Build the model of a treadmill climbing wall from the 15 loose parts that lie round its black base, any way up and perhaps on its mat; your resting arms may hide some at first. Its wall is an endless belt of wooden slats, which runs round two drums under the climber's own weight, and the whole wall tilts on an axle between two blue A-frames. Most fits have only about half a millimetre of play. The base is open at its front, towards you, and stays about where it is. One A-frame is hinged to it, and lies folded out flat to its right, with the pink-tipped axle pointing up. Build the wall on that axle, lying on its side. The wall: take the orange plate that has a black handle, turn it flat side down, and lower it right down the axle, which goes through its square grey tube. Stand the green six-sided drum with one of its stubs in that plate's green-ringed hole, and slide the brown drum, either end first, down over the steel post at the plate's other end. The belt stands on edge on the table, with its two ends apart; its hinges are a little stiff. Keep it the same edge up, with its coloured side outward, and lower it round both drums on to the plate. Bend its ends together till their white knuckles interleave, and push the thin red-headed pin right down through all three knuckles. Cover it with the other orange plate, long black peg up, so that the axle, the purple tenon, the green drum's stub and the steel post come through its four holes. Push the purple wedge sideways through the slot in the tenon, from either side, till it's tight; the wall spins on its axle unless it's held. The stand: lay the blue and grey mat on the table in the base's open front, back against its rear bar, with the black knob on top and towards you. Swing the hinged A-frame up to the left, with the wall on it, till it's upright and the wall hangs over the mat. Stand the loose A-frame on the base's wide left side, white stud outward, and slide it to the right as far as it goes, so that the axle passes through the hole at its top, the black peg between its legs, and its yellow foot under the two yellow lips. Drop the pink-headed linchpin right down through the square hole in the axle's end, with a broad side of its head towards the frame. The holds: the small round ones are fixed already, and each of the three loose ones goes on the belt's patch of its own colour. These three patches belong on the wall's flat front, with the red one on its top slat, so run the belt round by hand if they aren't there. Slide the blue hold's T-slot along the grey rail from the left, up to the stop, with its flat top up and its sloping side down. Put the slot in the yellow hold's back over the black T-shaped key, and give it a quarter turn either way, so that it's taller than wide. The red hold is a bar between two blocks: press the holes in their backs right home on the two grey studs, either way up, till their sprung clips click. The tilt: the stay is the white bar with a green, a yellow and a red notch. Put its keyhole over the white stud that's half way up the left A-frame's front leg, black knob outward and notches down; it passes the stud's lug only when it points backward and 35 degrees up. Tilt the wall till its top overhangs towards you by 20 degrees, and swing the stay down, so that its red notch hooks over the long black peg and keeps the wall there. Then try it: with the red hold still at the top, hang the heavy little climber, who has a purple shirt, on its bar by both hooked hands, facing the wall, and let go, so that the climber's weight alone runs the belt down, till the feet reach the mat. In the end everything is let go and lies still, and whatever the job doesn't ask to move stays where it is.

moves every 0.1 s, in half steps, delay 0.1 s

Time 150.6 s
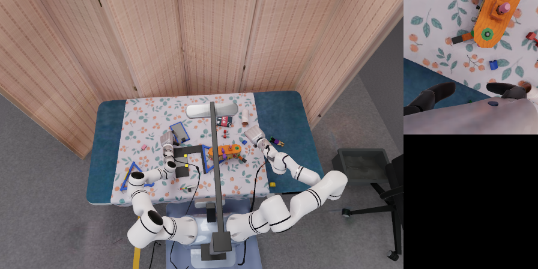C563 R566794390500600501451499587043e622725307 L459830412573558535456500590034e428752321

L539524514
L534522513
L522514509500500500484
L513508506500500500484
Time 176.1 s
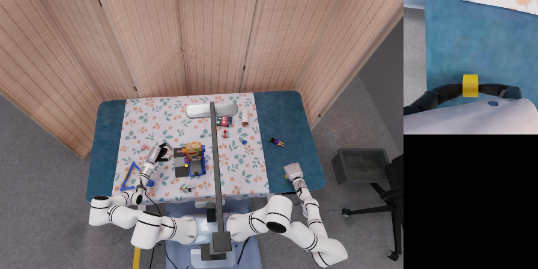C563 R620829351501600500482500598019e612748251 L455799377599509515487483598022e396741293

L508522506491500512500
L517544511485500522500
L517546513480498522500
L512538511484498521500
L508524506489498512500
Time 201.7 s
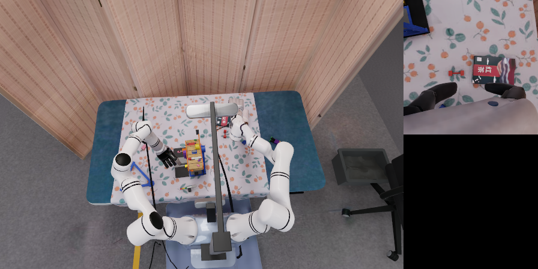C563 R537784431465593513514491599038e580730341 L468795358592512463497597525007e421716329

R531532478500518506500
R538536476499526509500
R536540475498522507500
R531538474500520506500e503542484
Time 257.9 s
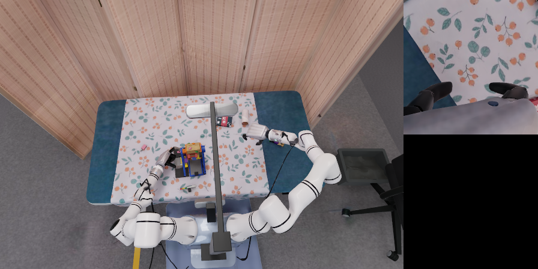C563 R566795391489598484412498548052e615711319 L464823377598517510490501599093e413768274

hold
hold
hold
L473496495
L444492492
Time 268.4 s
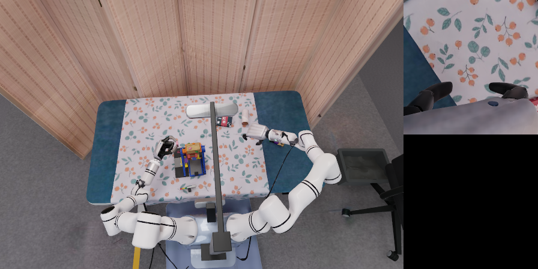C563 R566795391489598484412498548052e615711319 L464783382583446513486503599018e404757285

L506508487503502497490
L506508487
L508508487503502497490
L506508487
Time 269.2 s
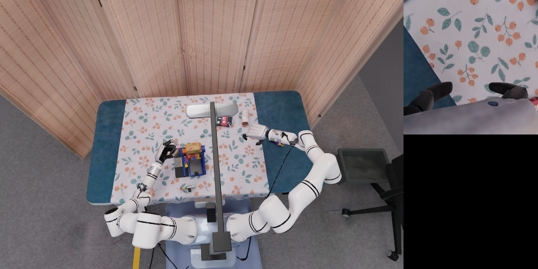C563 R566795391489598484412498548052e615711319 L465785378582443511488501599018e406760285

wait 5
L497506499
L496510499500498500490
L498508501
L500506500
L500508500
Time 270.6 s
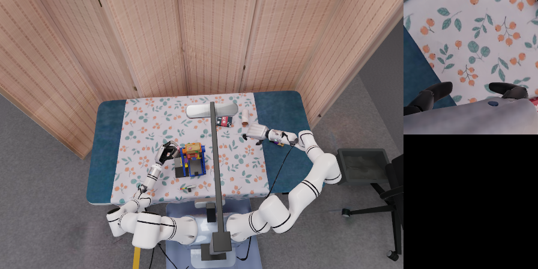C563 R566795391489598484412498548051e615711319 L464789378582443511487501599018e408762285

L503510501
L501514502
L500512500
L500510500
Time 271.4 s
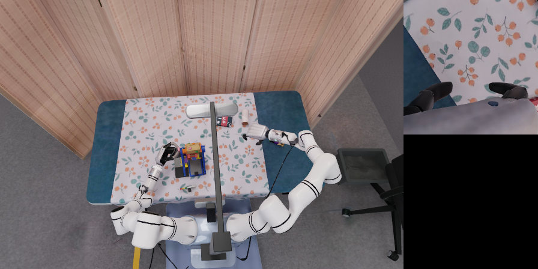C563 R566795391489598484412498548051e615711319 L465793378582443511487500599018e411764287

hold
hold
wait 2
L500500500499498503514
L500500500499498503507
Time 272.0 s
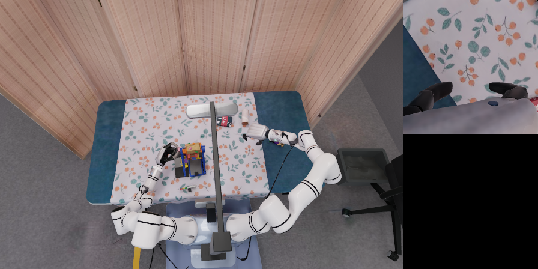C563 R566795391489598484412498548051e615711319 L465793378582444511486500599018e411764287

hold
hold
hold
hold
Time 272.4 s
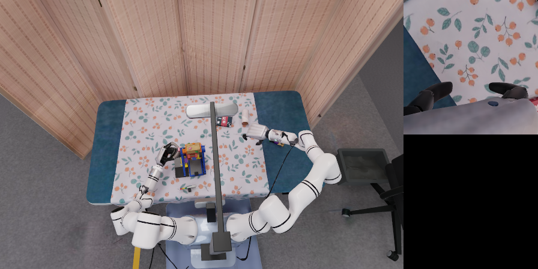C563 R566795391489598484412498548051e615711319 L465793378582444512486501599019e411764286

L497500499500500500516
L495500498500500500516
L480512497500500500510
L466524493
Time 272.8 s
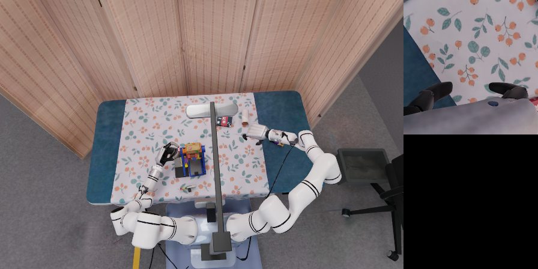C563 R566795391489598484412498548051e615711319 L463793377582444512486501599029e411764286

L451518488504502505500
L445504482510504509500
L462500490507502508500
L484496485512502517500
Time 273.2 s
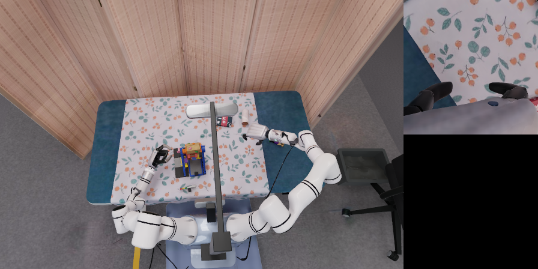C563 R566795391489598484412498548051e615711319 L453797375584447510486498599029e411764288

L489494476520506527500
L482498474522506531505
L489502476522506531505
L498506475523506528500
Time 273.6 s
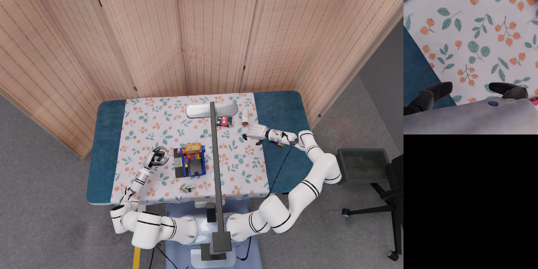C563 R566795391489598484412498548051e615711319 L450796371593463501492482598031e410763288

L498508475523506530500
L504510475523506530500
L504510475523506528500
L506510475523506528500
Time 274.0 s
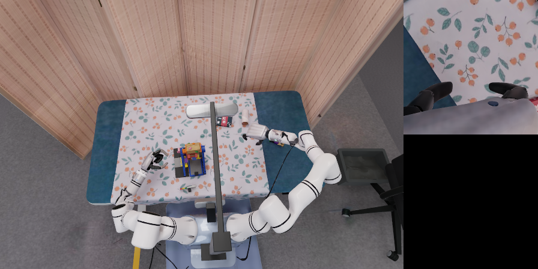C563 R566795391489598484412498548051e615711319 L449798365599486493501465594031e411764289

L506510476523506528500
L504514475521506529500
L504516475521506529500
L506514475521506529500
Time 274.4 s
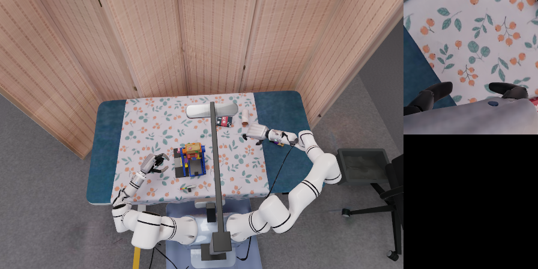C563 R566795391489598484412498548051e615711319 L450801361599509489514451586031e411764289

L506516475522506531500
L506516475521506529500
L506516475521506529500
L508516474521506529500
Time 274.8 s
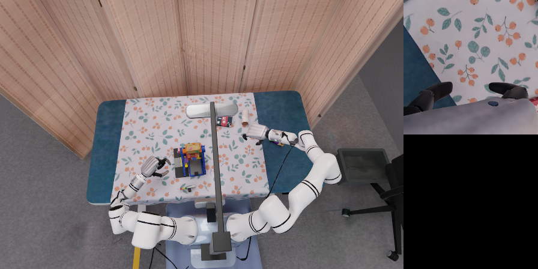C563 R566795391489598484412498548051e615711319 L452805356594534489530442576031e408762287

L508518474519506529500
L508520476519506529500
L508520476519504529500
L510520475521504529500
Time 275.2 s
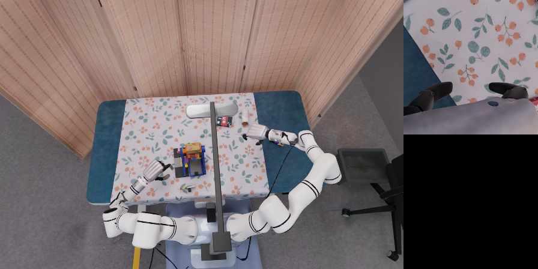C563 R566795391489598484412498548051e615711319 L454808351583555493546439565031e404758283

L510520473519506529500
L510520475519506529500
L510522475520504531500
L512522474519504529500e492492465
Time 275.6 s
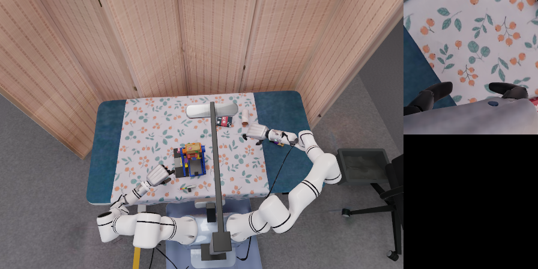C563 R566795391489598484412498548051e615711319 L456812346568573501562442553031e400755279

L511522473519506529500e494494464
L513522476522506531500
L515522476521504529500
L515522478521504529500
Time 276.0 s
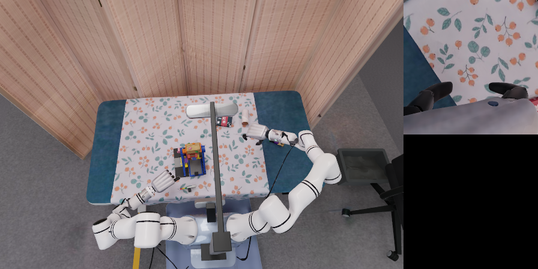C563 R566795391489598484412498548051e615711319 L459816341551585512576449541031e399753272

L515524476520504531500
L519524476520504531500
L519524476519504529500
L524524477519504529500
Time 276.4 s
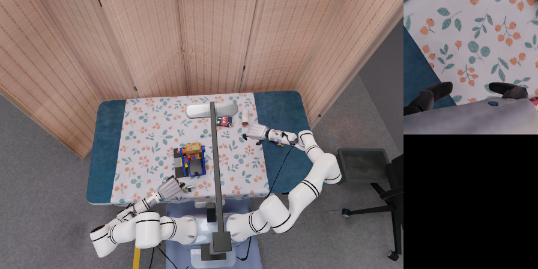C563 R566795391489598484412498548051e615711319 L463821336531592525587462531031e399752265

L527524475521504529500
L534524475521506529500
L536524476518504527500
L524514485510502516500
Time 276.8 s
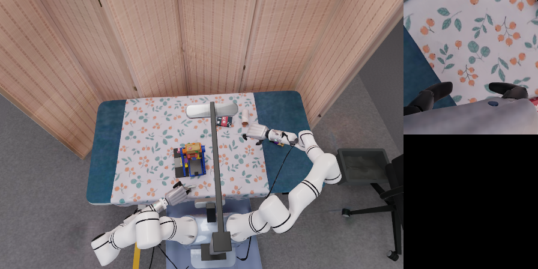C563 R566795391489598484412498548051e615711319 L468825332511591540595479522031e402754258

L523510492505500509500
L525508498505500509500
L528506494505502507500
L521506494505502507500
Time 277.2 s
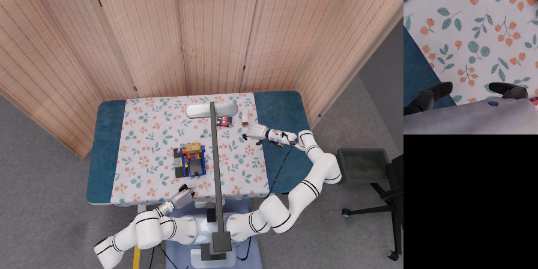C563 R566795391489598484412498548051e615711319 L473827330504589545597486520031e404756254

L520504495504500505500
L518504498503500503500
L516504497503500503500
L516504497503500503500
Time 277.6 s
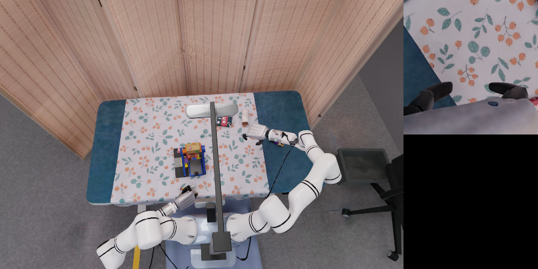C563 R566795391489598484412498548051e615711319 L477828329501588548598489519031e406757253

L516504497501500504500
L510502499
L504500501
hold
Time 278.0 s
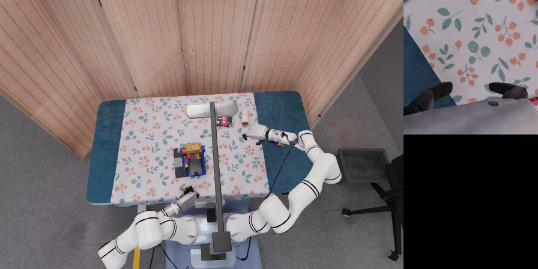C563 R566795391489598484412498548051e615711319 L478829329499587549598491519031e408759252

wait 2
L501516510
L500534519
L500536523
L504528522
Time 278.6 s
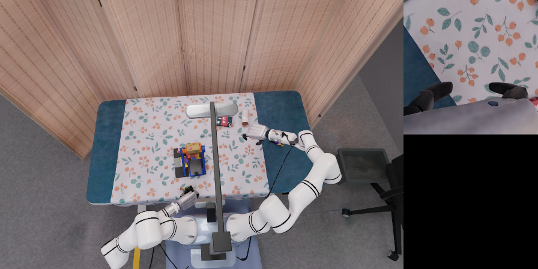C563 R566795391489598484412498548051e615711319 L478834331498588548598492519032e409761254

L503518516501500497484
L504508511502500499484
L503502508500500500474
L501500504500500500483
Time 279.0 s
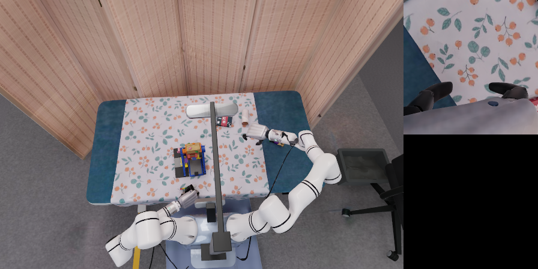C563 R566795391489598484412498548051e615711319 L479837334499587549598491519018e411764257

L499500503500500500490
L498500501500500500490
L498500501500500500490
L498480501
L498460501
L497454499
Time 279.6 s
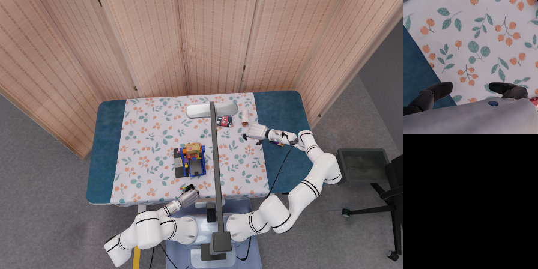C563 R566795391489598484412498548051e615711319 L479834334499587549598491518015e410763257

L495458498
L497476497
L497494497
L497502499
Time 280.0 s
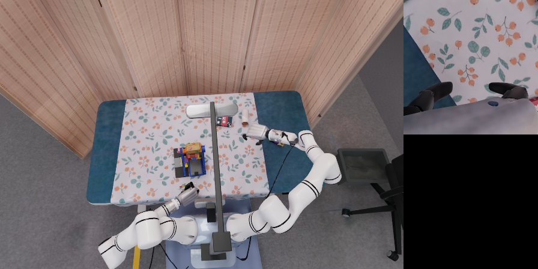C563 R566795391489598484412498548051e615711319 L479827334499587549598491518015e407759255

hold
hold
L494466464498496494490
L488432432497492491490
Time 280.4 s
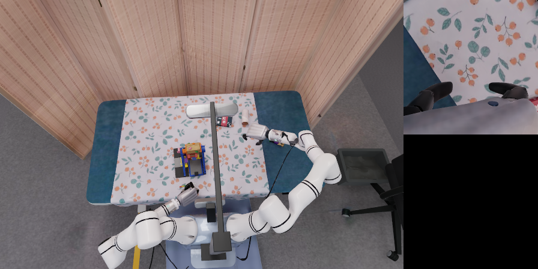C563 R566795391489598484412498548051e615711319 L479826333499587549598490519015e406757253

L471426425491484482490
L456436437489478476490
L448452455490474472490
L450462467489474470490
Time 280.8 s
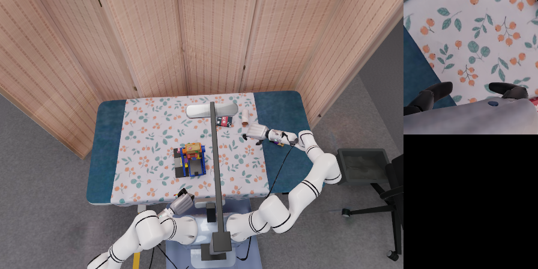C563 R566795391489598484412498548051e615711319 L473812320506589544592478532015e406745239

L448472478490474472490
L448476485490474472490
L448482491490474472490
L447484495491474474490
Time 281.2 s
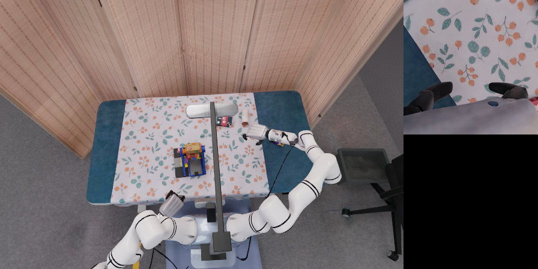C563 R566795391489598484412498548051e615711319 L462806316518590539578462550015e408740232

L447488500492474473490e518494479
L448490502492474471490e519498481
L449492505492474473490
L450494507491474474490
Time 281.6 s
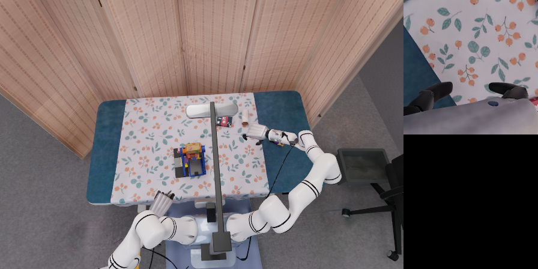C563 R566795391489598484412498548051e615711319 L452804315530588537558452566015e411738229

L450496507490474472490
L450498509490474472490
L449500512491474474490
L450502514491474474490
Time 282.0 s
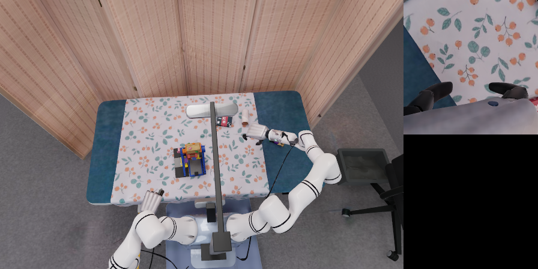C563 R566795391489598484412498548051e615711319 L442803317541583537534448578015e412738227

L452506515491474474490
L453506517491474474490
L454506519490474472490
L454508521492474471490
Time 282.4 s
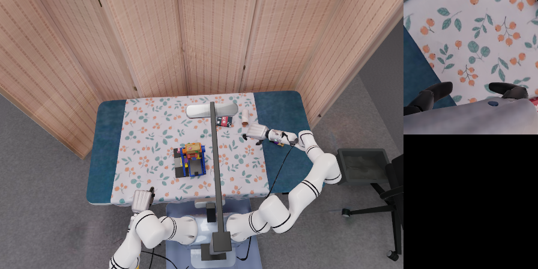C563 R566795391489598484412498548051e615711319 L432804320551577540509450586015e413738227

L457510522490474472490e513508493
L458512526490474472490e513508493
L458514526491474474490
L461514527490474472490
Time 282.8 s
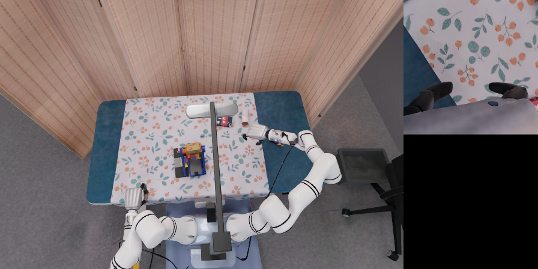C563 R566795391489598484412498548051e615711319 L423806325558568544482457589015e415739226

L465514532490474472490
L465518534490474472490
L468522537491474469490
L471524542491474469490
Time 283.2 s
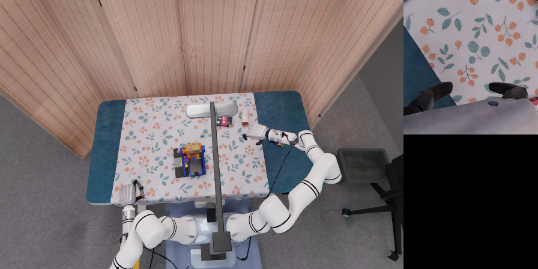C563 R566795391489598484412498548051e615711319 L415810331562559551458470586015e417743226

L478526550489476470490
L485528554491476469490
L498532560494476470490e584590521
L510534562495480474490e587592535
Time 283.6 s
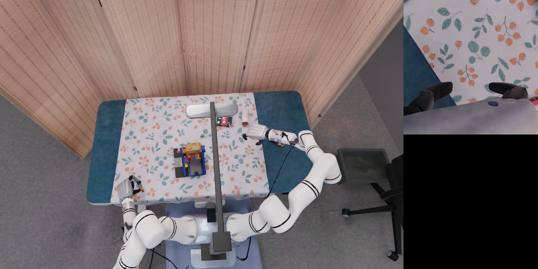C563 R566795391489598484412498548051e615711319 L410816341563552558439486578015e422753229

L514526557498482475490
L519520548501486478490
L520520538500492487490
L519518529500496494490e469508532
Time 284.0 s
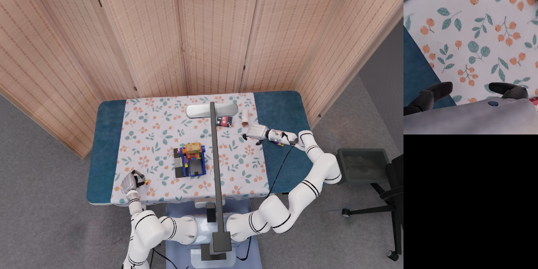C563 R566795391489598484412498548051e615711319 L413822351563546563431496572015e429764236

L514512522e470504528
L512512515
L509510514499500498490
L509508514e480502520
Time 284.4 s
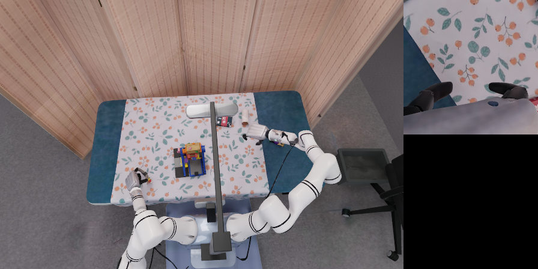C563 R566795391489598484412498548051e615711319 L416825355563544564429498571015e425766241

L509506514499498498490e476500521
L506508511
L506508511
L505506507
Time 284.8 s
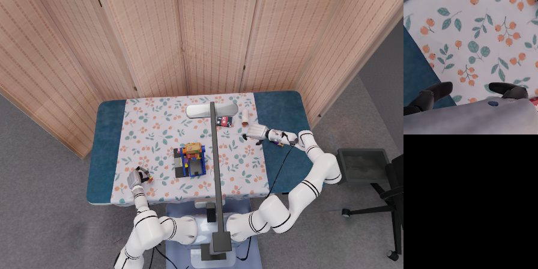C563 R566795391489598484412498548051e615711319 L417826357563544564429499570015e422766245

L504502505e483496512
Le483494510
hold
hold
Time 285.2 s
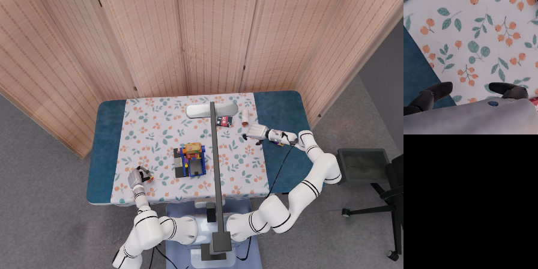C563 R566795391489598484412498548051e615711319 L418827358563544564429499570015e421766246

hold
L500506500
L500512500
L503514501
L503512503e486498514
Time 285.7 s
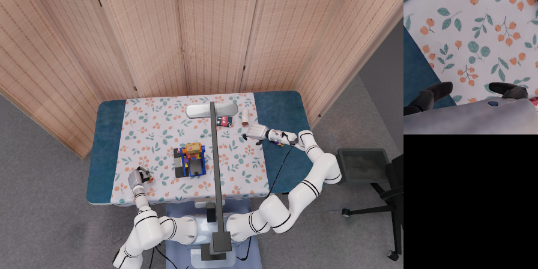C563 R566795391489598484412498548051e615711319 L417829358563544564429500570015e421766247

L503512503e481496517
L500514500
L498512501
L501508502
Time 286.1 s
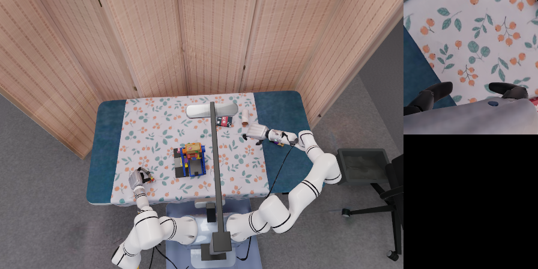C563 R566795391489598484412498548051e615711319 L417831358563544564428500570015e419766249

L505506502
L503506501e484496514
L503504501e481494513
hold
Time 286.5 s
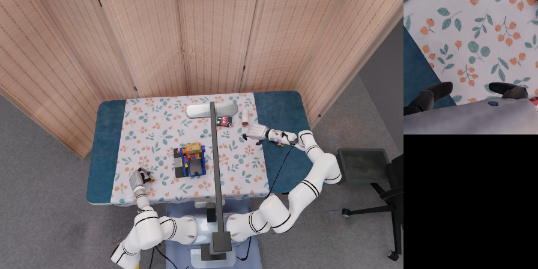C563 R566795391489598484412498548051e615711319 L418833358563544564429500570015e418766250

hold
hold
L500500500499498498514
L500500500499498498506
hold
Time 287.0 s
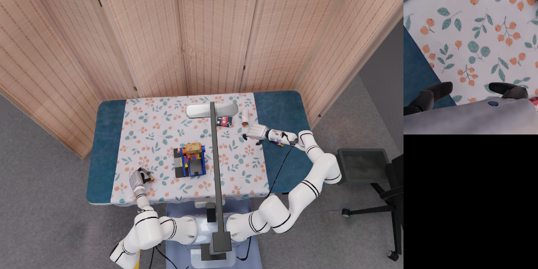C563 R566795391489598484412498548051e615711319 L418833358563544564428500570015e417766251

hold
hold
hold
L499498498500500500517
L499496496500500500517
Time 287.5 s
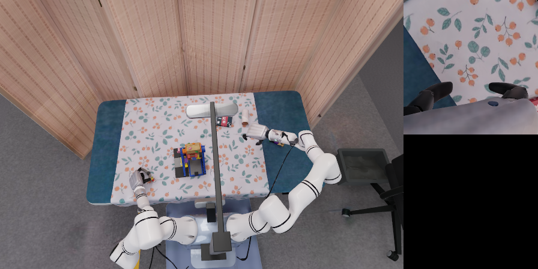C563 R566795391489598484412498548051e615711319 L418833358563544565428500570017e417766251

L489490487500500500509
L482488479
L484492485e480482492
L489492487e482482496
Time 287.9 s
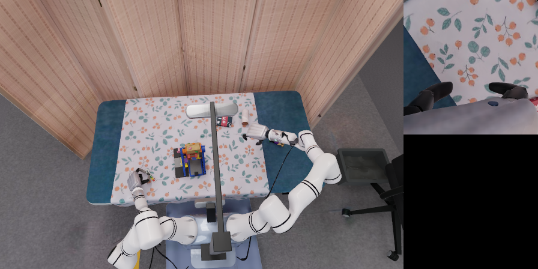C563 R566795391489598484412498548051e615711319 L415831356563544565428500569025e416764249

L489490487
L487492488
L489494487
L492492488
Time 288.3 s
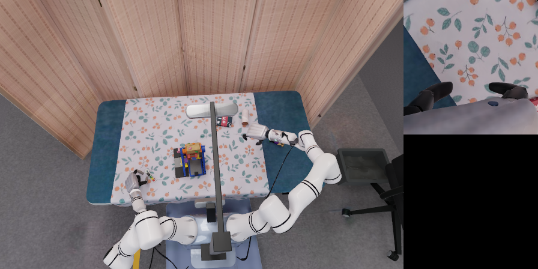C563 R566795391489598484412498548051e615711319 L413830354563544565428500570025e413761247

L490494489
L492494490
L493494492
L497496497
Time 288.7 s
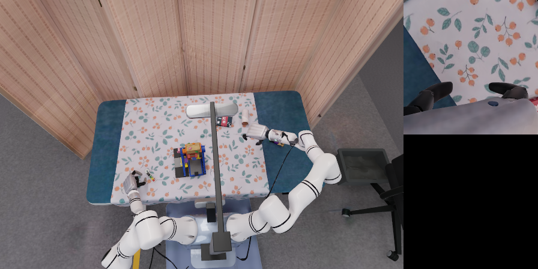C563 R566795391489598484412498548051e615711319 L411828352563544565428500570026e412759246

hold
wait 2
L503494503493512509500
L506490506485524516500
L508484510485530516500
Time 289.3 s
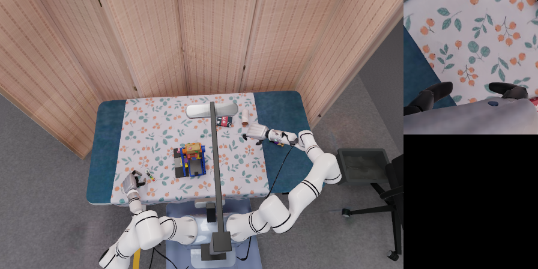C563 R566795391489598484412498548051e615711319 L412828352564550559433500574026e409757247

L506482506485530516500
L504478505485530516508
L504474505485530516508
L501474504485532518507
